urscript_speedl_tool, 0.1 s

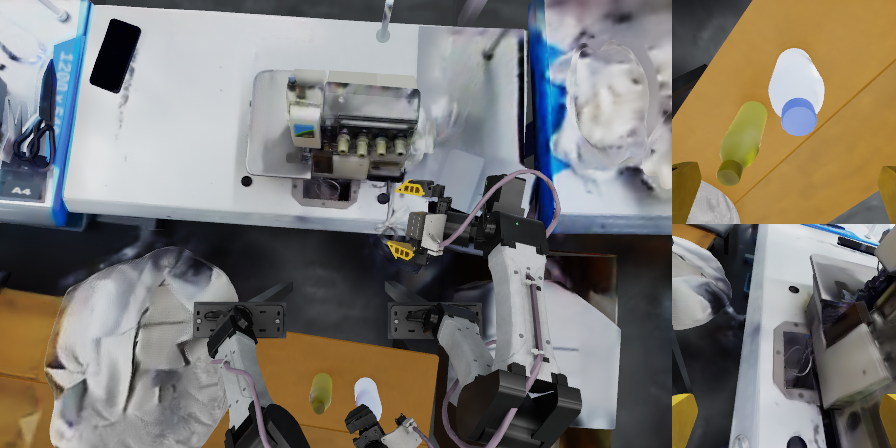R 106 697 58, -90 39 21, 11 -27 96, 94. L 73 865 -412, 2 100 2, 53 0 -85, 93. Camera 1166, -1 100 7, 100 1 0

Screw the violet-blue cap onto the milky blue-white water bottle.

speedl(in_tool([0.000, 0.000, 0.000, 0.00, 0.00, 0.00]), a=5) # right
rq_move(1) # right
speedl(in_tool([0.001, -0.003, 0.001, 0.00, 0.00, 0.00]), a=5) # left
rq_move(0) # left
